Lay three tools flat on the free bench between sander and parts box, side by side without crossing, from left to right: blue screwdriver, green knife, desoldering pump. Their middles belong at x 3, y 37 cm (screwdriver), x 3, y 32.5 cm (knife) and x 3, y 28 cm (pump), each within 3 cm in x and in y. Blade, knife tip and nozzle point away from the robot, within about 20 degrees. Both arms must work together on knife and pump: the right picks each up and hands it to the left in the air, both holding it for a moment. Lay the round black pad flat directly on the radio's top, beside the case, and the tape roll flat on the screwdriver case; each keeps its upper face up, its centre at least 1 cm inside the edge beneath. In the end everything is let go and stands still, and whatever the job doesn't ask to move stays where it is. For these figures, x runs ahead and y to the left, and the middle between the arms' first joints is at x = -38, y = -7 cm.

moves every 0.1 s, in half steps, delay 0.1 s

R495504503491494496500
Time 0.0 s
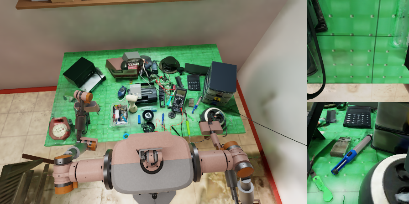C563 R599800379496535594600499505078e621776229 L388801381500600501600500507078e385780320

R485518502481486493500
R478520506473478491495
R473526510466472486495
R472522512464470484495
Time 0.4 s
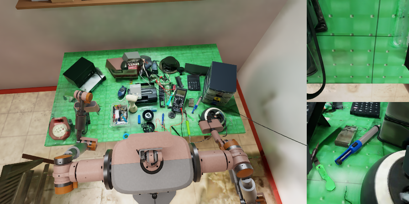C563 R596804380487552584598494519074e631778241 L388801381500600501600500507078e385780320

R472522512464470484500
R472522512464470484495
R471520513464470487500
R472522512464470487495
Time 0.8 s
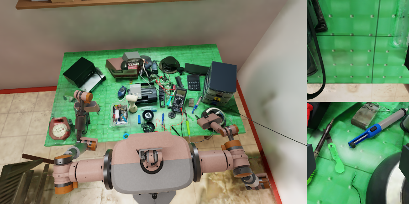C563 R590808383478573564591492541068e643782267 L388801381500600501600500507078e385780320

R473520514464470484500
R471522513463470485495
R469520514464470487500
R474516511470476490500
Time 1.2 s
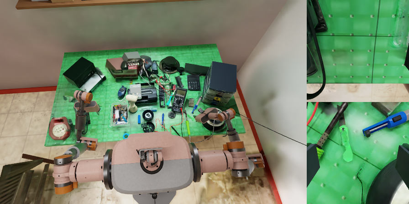C563 R585812386477591535578496562062e642783295 L388801381500600501600500507078e385780320

R478514506476482491500
R487510501485490495500
R492506498496496500500
R497506495
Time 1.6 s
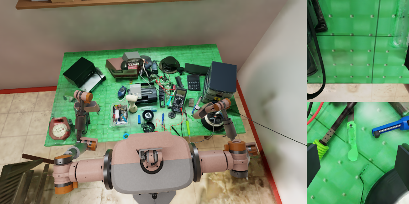C563 R583813387478594527574498567062e639783306 L388801381500600501600500507078e385780320

R496506493
R496506493
R497506495
R498504497
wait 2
R499520498500500500491
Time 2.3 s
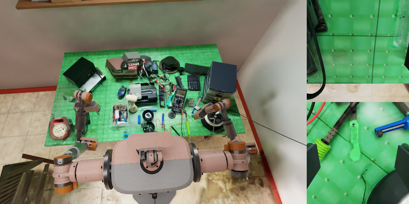C563 R583814386477594527574499567062e639783305 L388801381500600501600500507078e385780320

R499540498500500500491
R499566494499500498484
R499582494499500498487
R499574494498500501492
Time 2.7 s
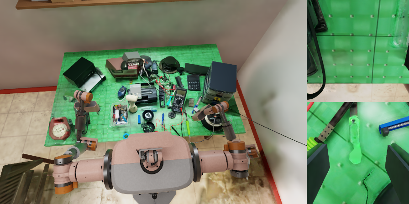C563 R582827386477594527574499568042e639785300 L388801381500600501600500507078e385780320

R499560494
R498540497
R499528498
R500514500
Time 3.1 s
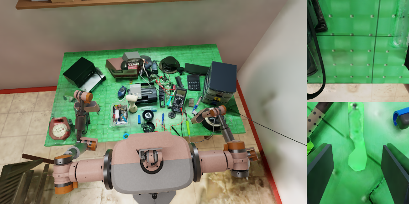C563 R582834386477594526574500568039e638786297 L388801381500600501600500507078e385780320

R502506499
R500500500
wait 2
R500504500
R499506498
R500506500
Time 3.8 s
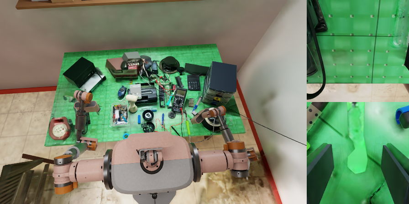C563 R582835386477594526574500567039e638786296 L388801381500600501600500507078e385780320

R500506500
R500506500
R499506498
R500506500
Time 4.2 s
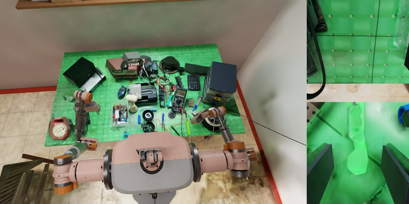C563 R582837386477594526574500567039e638786296 L388801381500600501600500507078e385780320

R500506500
R500506500
R500506500
R500506500
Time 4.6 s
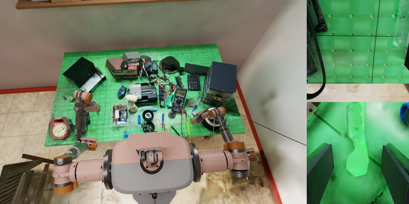C563 R582838386477594526574500567039e638786295 L388801381500600501600500507078e385780320

R500506500
R500506500
R500506500
R500500500
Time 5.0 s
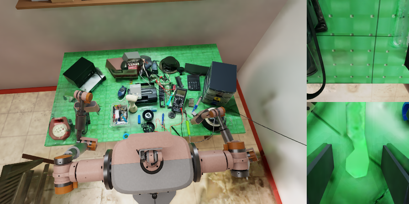C563 R582838386476594526574500568039e638786295 L388801381500600501600500507078e385780320

hold
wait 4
R502502499500500500461
R500500500500500500461
R502502499500500500480
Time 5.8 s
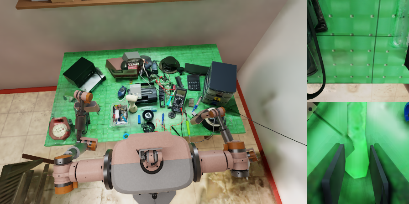C563 R582838385476593526574500568019e637786295 L388801381500600501600500507078e385780320

R502502499500500500482
R503500501500500500482
R501500502500500500482
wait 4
R502498499500506500490
R502496499500512500490
R503498498499524498490
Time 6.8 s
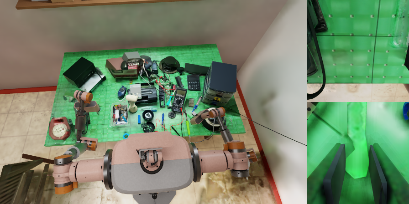C563 R582838385477593527576500564019e637787294 L388801381500600501600500507078e385780320

R502498496500534500490
R504498495500534500490 L529500498497492499500
R504498495500532500490 L560498494493484497500
R501496497500522500490 L599498493491476494492
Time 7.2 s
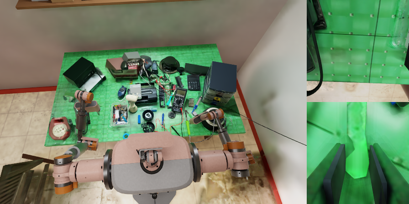C563 R584838385485594532591500542019e633789291 L395800381501600498599499517076e393780321

R498494497500514500490 L623498490490468492492
R499466498500508500490 L636496489489466490491
R500440500 L636496489488466491493e586492510
R489406502503498501490 L635496490488468491492e574490509
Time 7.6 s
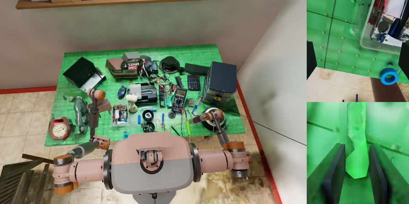C563 R583833384487594532593500537019e630790293 L419800379507599492591497541066e409780323

R481384500503496501490 L632498489488470491494
R438406491503486501490 L634498488488468491492
R401438484502478499490 L636496489488468491493e532490506
R376470478500474500490 L634496488488468491492e501490513
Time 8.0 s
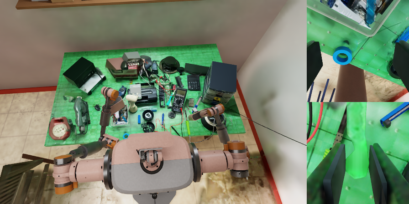C563 R573815381485594531589499545019e625790303 L446799376516598486577497564056e422777325

R370486477501474502490 L630498486489470493494
R368492473500472500490 L627498489489470493492
R370494472500472500490 L629498488489470493493e496484524
R370494472500472500490 L606498489491476494494e493484523
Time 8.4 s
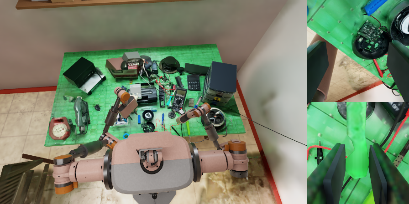C563 R543813376479594528578499563019e609791312 L476799374527595482557499582045e423775327

R370494472500472500490 L579498491494482494500
R370492472500474500490 L538500497496490498500
R370494472500474500490 L509500499e470490521
R370494472500472500490 Le456490525
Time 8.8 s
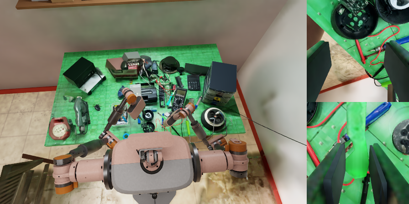C563 R518812370475594523565499576019e592790317 L484799373530594482551501586043e422773330

R370494472500472500490 L494502501
R394494476498478501490
R417494480498484501490 Le466488521
R456496490500492500490e483488522 Le462486521
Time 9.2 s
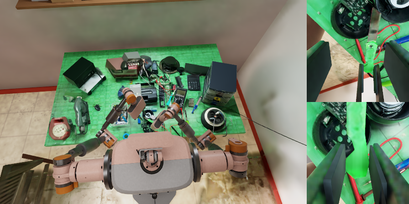C563 R499811366472594518554500584018e581788321 L484799373529594482551501586043e418772333

R486498497e503492517 L495502503
L500500500
hold
hold
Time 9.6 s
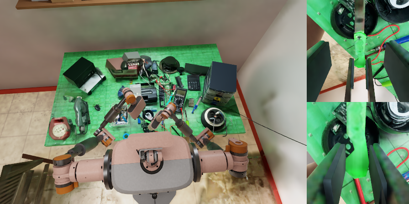C563 R497811366471594518553500585019e580787323 L483799373529594482552501586043e415771334

hold
hold
hold
hold
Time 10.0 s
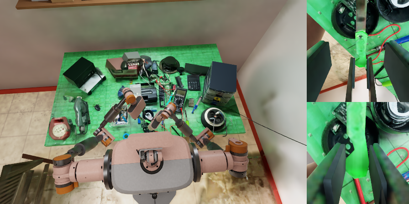C563 R497811366471594518553500585018e580787323 L483799373529594482552501586043e414771334

hold
L524538492500500500492
L544574484500500500492
L537574480e486510492
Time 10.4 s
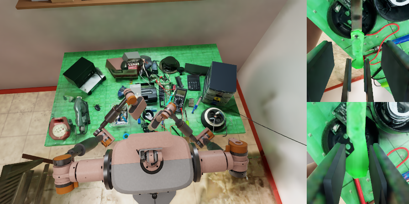C563 R497811366471594518553500585018e580787323 L487806372529594483551500586037e414772334

L524556485e473500505
L504530495501502502464
L499510498501500502464
L500500500500500500483
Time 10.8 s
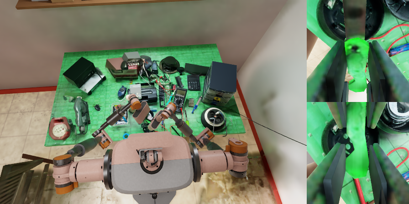C563 R497811366471594518552499585018e580787323 L490813370529594482552501585014e412773333

L500500500500500500486
L500500500500500500486
L500500500500500500486
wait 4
R500500500500500500522
R500500500500500500522
R500500500500498500513
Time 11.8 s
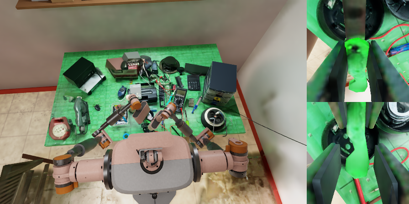C563 R497811366471594518553500585040e580787323 L490813370529594482552501586014e412773333

hold
hold
hold
R514474492 L474500511500504500490
R527448483 L447500521
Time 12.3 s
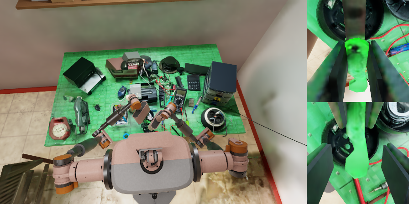C563 R498810365472594518552499585040e581787323 L489813371529594482553500585014e409773333

R565452509501520502500 L416500505500522500490
R597468539501538502500 L399500480500542500490e411484515
R614492559500546500500e564504505 L391500471498548501490e406482511
R615506568500550500500e565504502 L388502471499548503490
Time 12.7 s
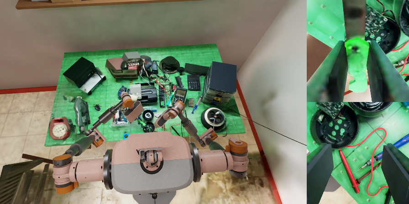C563 R515802371475594524570500572040e587787324 L470813369524594475573500568014e396771335

R614512571502550499507 L380502478501544502490
R613512569502550499507 L371502486501542502490
R613514569500552500505 L365504499499536503490
R614514571500552500500 L364504509498530501490e421484483
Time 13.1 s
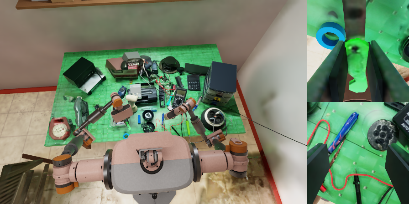C563 R538804385486594532591500541048e598788323 L445814365514594469591500541014e379768334

R613514569499550498500 L365506513500526500490e425486478
R615512568499550498500 L367510514501526502490
R613512569500552500505 L368522511499524503490
R613512569500552500505 L370530510499524503490
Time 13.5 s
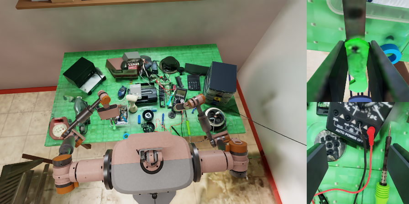C563 R564808401500594535600500500053e604787324 L415816368506594466598500518014e362763329

R613512569500552500500 L379552509501520502490
R613512569500552500500e508490516 L388570508498518501490
R613512569500550500505e505486523 L425586504498510501490e485514472
R612512567500550500505 L462594500e509528476
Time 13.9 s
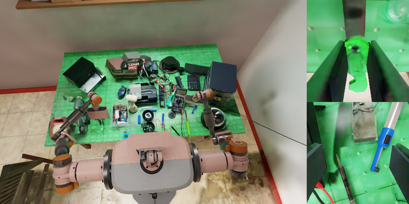C563 R584810413511594533595500468056e607785327 L396828370502594466600501507014e355762325

R590508555500542500500 L491570496
R571506543500532500500 L498542497
R537504522500516500500 L499518498
R511500507 L500506500
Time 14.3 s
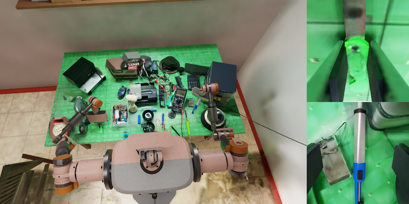C563 R599812422519594530585500447058e608782332 L395838369502594465600500507014e356765322

hold
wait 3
R500524500500500500493 L501498502
R499548498500498500493 L499496503
R498580497498498501482 L499498503501502502514
